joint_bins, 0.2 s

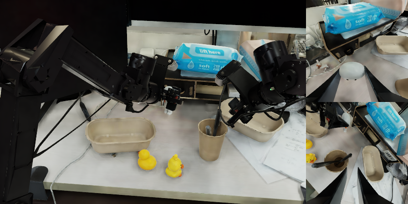R joints 23 70 49 -24 -1 -26, 327 -160 150, 61 30 -73, 67 -69 27, 21. L joints -32 112 67 16 2 1, 459 7 102, 70 -50 -51, -57 -82 2, 54. Camera -342 14 610, 83 4 -55, 5 -100 0

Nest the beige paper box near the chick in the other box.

116 137 132 128 119 116 62 123 136 138 125 124 125 42
